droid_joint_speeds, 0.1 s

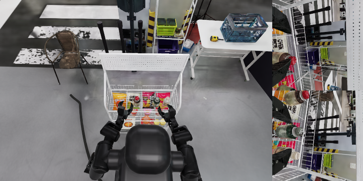R joints 20 -16 3 -140 -17 50 -3, 477 -166 185, 90 23 -38, 25 -97 0, 66. L joints 17 19 -11 -141 22 47 17, 484 147 208, 93 -17 -32, -18 -98 -1, 66. Camera -81 36 1362, 51 3 -86, 5 -100 -1

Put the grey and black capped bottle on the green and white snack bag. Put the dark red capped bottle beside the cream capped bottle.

[-0.60, 0.06, 0.25, 0.34, -0.31, 0.43, -0.48, 0.30, -0.53, -0.14, -0.19, 0.23, 0.12, 0.63, 0.01, 0.30]
